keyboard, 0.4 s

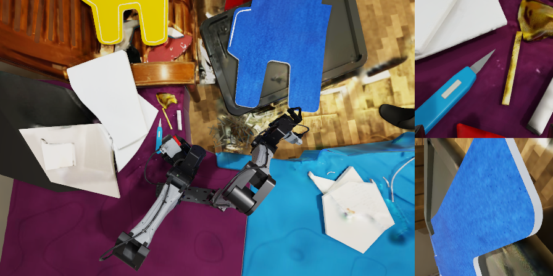R 317 880 151, 65 49 59, -36 87 -33, 97. L -202 836 35, -52 56 65, 78 1 62, 66. Camera 951, -5 100 6, 100 5 0

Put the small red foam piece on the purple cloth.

esc
